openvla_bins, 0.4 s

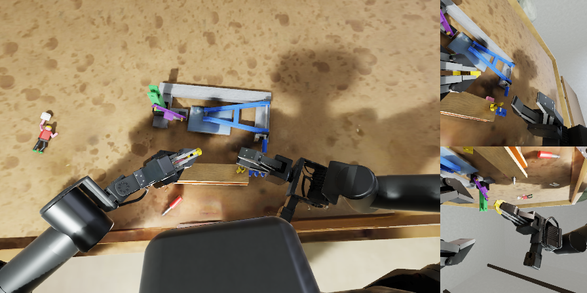R 57 26 672, -93 -36 9, 2 -29 -96, 58. L -80 24 705, 69 -35 64, 45 89 0, 7. Camera 848, 0 -31 -95

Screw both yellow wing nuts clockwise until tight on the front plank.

128 128 128 128 128 128 141 114 135 141 112 62 183 0
